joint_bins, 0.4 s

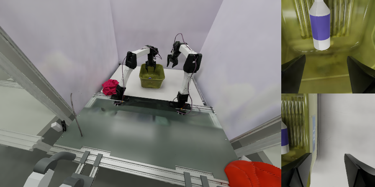R joints 15 103 107 -65 -3 11, 388 -190 227, 47 19 -86, 11 -98 -15, 54. L joints -39 124 129 -81 -3 -40, 340 24 168, 22 -10 -97, 4 -99 11, 69. Camera -606 -9 687, 72 11 -69, 16 -99 1

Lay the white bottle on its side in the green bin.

128 128 128 128 128 128 148 128 130 132 127 128 128 188
